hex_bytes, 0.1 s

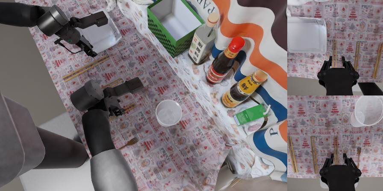R -86 815 220, 26 95 14, 49 0 -87, 35. L -209 817 460, 25 96 15, 50 0 -86, 34. Camera 940, 1 95 31, 100 -1 0

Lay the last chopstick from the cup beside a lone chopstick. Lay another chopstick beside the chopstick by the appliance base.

done
